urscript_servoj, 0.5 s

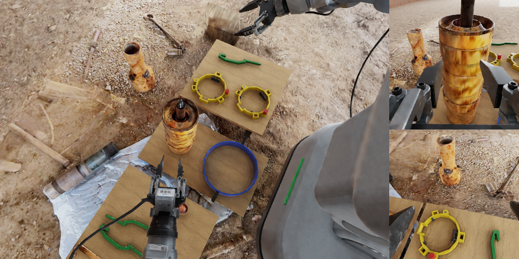R joints -105 42 55 126 48 -34 -6, 415 -329 395, 77 22 -60, 27 -96 -1, 101. L joints 70 -26 4 -95 -43 -29 35, 378 144 340, 43 -88 -18, -90 -43 -5, 41. Camera 255 238 917, 18 -32 -93, -87 -49 0
servoj([-1.8377, 0.7394, 0.9653, 2.2024, 0.8398, -0.6003, -0.1018]) # right
rq_move(0) # right
servoj([1.2152, -0.4457, 0.0783, -1.6612, -0.7535, -0.5005, 0.6047]) # left
rq_move(151) # left

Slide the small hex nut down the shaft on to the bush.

servoj([1.2409, -0.4908, 0.0571, -1.4003, -0.6815, -0.4916, 0.7148]) # left
rq_move(149) # left
